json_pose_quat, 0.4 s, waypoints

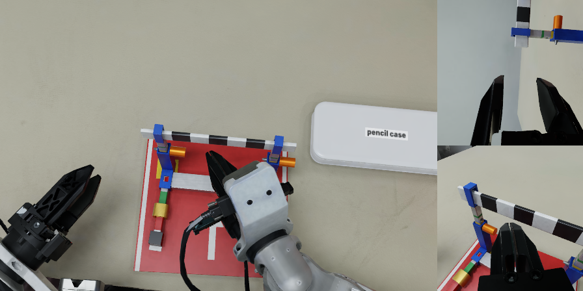R 284 21 131, 72 66 -22, 67 -74 -1, 0. L 226 153 140, 90 -44 -1, 0 1 -100, 35. Camera 99 -29 689, 34 8 -94, 23 -97 0
{"right": {"position": [0.284, 0.021, 0.131], "rotation": [0.227, -0.728, -0.279, -0.583], "gripper": 0.000}, "left": {"position": [0.226, 0.153, 0.140], "rotation": [0.375, -0.371, 0.604, -0.597], "gripper": 0.035}}

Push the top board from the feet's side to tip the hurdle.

{"right": {"position": [0.286, 0.019, 0.136], "rotation": [0.226, -0.730, -0.275, -0.583]}, "left": {"position": [0.221, 0.154, 0.141], "rotation": [0.368, -0.373, 0.604, -0.600]}}
